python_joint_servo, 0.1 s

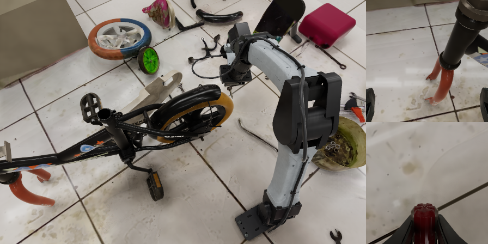R joints -15 121 99 -56 -2 5, 439 -338 64, 20 -2 -98, -34 -94 -5, 20. L joints 52 69 76 -52 41 34, 276 389 304, 84 0 -54, 0 -100 0, 98. Camera 112 17 702, 37 -19 -91, -45 -89 0
right.servo_j([-0.270, 2.116, 1.722, -0.975, -0.031, 0.081])
right.gripper.move(0.020)
left.servo_j([0.900, 1.210, 1.323, -0.916, 0.719, 0.593])
left.gripper.move(0.098)

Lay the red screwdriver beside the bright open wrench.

right.servo_j([-0.151, 2.247, 1.929, -1.030, -0.089, 0.002])
right.gripper.move(0.010)
